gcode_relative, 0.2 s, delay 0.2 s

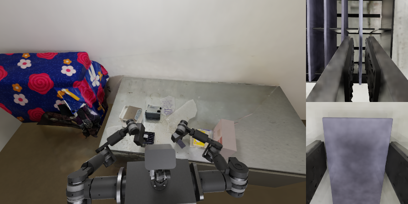R 406 -229 12, 0 -1 -100, 50 -87 1, 47. L 389 76 77, -4 -30 -95, -99 16 0, 8. Camera -113 35 1246, 62 -4 -79, -5 -100 0

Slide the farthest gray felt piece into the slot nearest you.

T1 G91 G1 X-0.9 Y16.0 Z15.8 A4.3 B-0.5 C-6.9 S39.8
T2 G91 G1 X1.2 Y-1.9 Z9.9 A-0.6 B3.6 C3.5 S29.9
